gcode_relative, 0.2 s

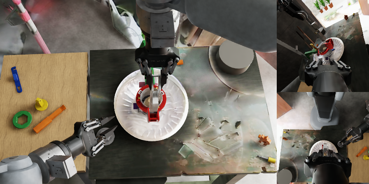R 442 49 266, -22 -3 -98, -11 99 -1, 21. L 401 153 119, 66 -56 -49, -72 -31 -62, 26. Camera 92 60 959, 43 4 -90, 8 -100 0

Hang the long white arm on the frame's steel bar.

T1 G91 G1 X0.5 Y0.3 Z-4.9 A0.0 B0.0 C0.0 S0.0
T2 G91 G1 X0.0 Y0.0 Z0.0 A0.0 B0.0 C0.0 S25.6
